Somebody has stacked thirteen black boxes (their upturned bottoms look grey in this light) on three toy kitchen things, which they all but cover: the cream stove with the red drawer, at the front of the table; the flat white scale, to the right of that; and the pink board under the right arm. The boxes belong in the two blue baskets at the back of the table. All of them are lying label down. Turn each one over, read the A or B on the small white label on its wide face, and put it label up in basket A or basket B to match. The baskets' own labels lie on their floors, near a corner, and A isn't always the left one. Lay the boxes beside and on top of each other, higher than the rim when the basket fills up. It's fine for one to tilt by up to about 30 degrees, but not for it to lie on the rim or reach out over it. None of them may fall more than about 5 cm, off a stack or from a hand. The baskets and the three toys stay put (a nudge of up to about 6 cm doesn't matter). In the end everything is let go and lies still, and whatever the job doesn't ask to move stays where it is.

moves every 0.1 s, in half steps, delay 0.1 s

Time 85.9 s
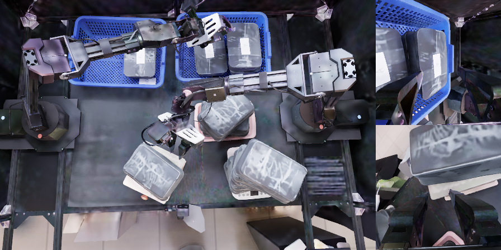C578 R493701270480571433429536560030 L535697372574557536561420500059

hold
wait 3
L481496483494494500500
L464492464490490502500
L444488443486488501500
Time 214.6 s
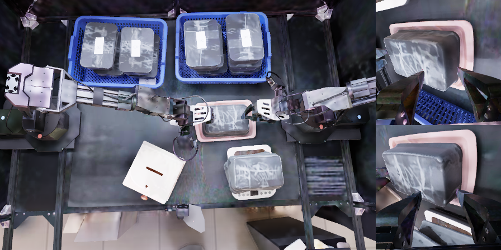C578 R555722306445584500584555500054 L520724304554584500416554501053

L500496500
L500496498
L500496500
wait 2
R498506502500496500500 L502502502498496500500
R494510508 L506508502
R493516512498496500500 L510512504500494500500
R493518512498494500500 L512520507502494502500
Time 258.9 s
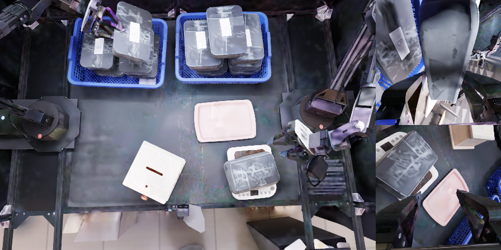C578 R567693273434574485429446545054 L452689365585547475548412499046

R547582474539450484500 L516544491
R541576476535452488500 L512530493
R531568477530456493500 L510520492
R523562481526460495500 L508514494
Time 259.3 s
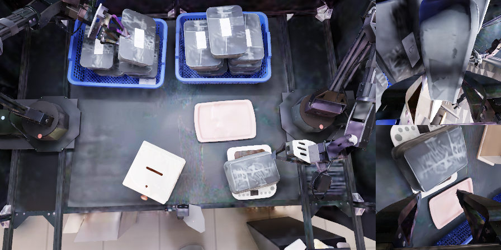C578 R574705267445582486417446508054 L454697365585547475548412499046

R515550487520468499500 L508506492
R508540492516476501500 L506502490
R506534496512480503500 L506498490498502498514
R506530496512482503500 L504496492498502498514
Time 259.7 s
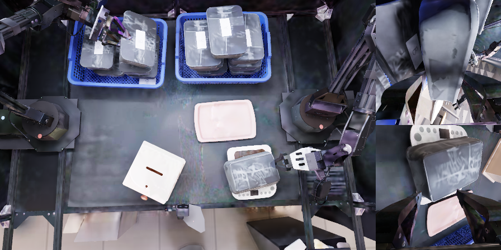C578 R575712263447584486417446487054 L454699365585547475548412499047

R508524502508488500500 L504496492498502498511
R508516504504494498500 L504496492
R506512508 L486496493
R508512508 L466496494
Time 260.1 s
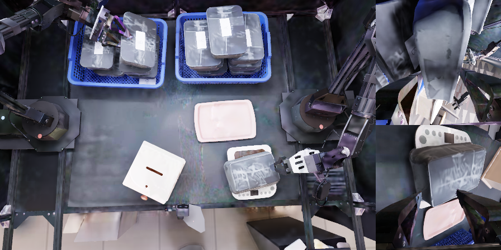C578 R575714262447583485419445480054 L454699364585546474547412499058

R508512510 L446486502
R506510510 L434476507
R506508508 L442456505
R504502504 L454440504
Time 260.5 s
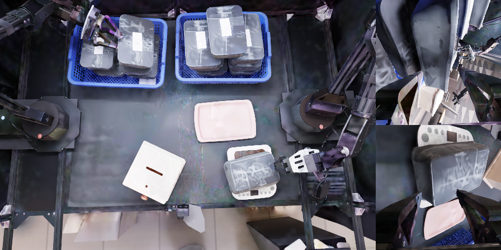C578 R575715263448584486419446480054 L446696363585545473547412500058

L468442503
L476448507
L484466509
L492480508
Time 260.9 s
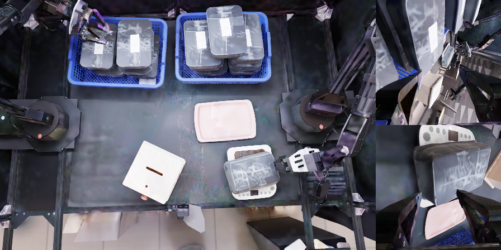C578 R576715263448584485418446480054 L441689363585545472547412500058

L496488508
L496490508
L496492508
L496492508
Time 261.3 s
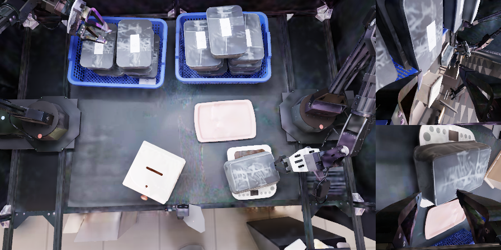C578 R576715263448584485418446480054 L440688363585545473547412500058

L496492506
L498496504
L500498504
hold
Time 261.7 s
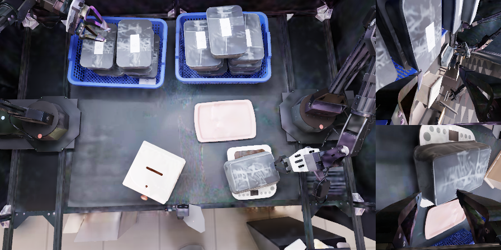C578 R576715264448584485418446479054 L440687364585545474547412499058

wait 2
L515500483508508502494
L532500463518518503494
L557502432536534506500
L576504411546546506500
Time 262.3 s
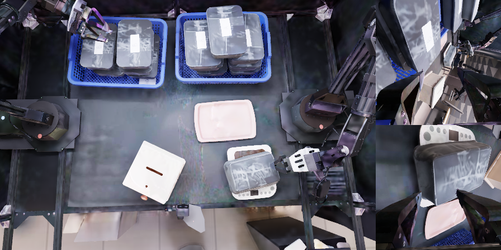C578 R576716264448584486418446479054 L443686361583549473548413490053

L591510390556558504500
L595516380562564505500
L600524376564568503500
L602526376564570501500
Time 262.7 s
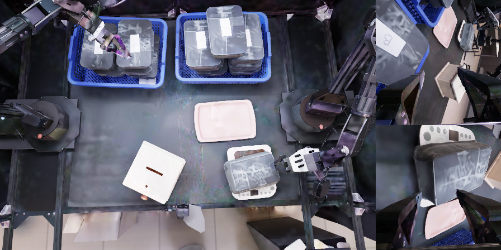C578 R576716264448584486418446479054 L459687343570562465538425446053

L601530382564572497500
L603532386564572495500
L605538387560572495500
L605540389560572493500
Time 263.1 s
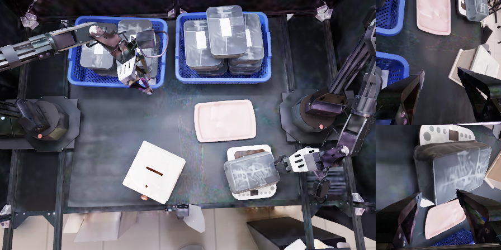C578 R576716264448584486418446479054 L477692321556575464505454411053

L605540391560572491500
L607542389559572489500
L609540389559572487500
L607542389557570487500
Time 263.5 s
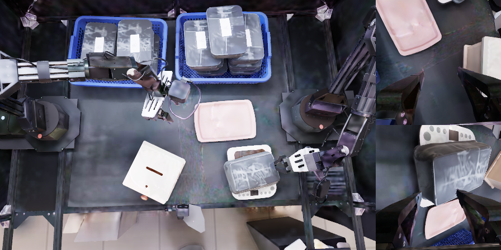C578 R576716264448584486418446479054 L495699302545584470462488408053

L607540389557570485500
L607538387557568485500
L607538387557566483500
L605538385555564480500
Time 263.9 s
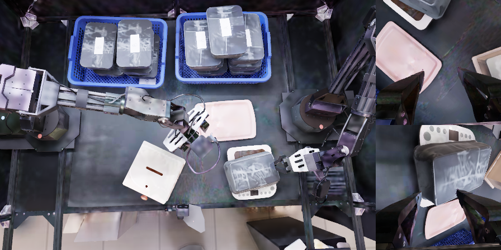C578 R576716264448584486418446479054 L514707282541589482428520434053

L603532388553560480500
L599530392551554480500
L582522412543544482500
L565514425535534482500
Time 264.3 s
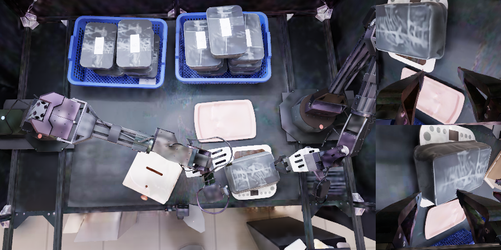C578 R576716264448584486418446479054 L531715264546589495414543473053

L551502440527526483500
L542498452523520485500
L525492467513512489500
L513486483506506492500
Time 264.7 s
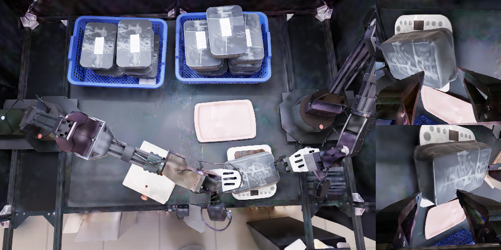C578 R576716264448584486418446479054 L539718255552586501415552494053

L507482488502502494500
L506484494
L502484490
L502482490
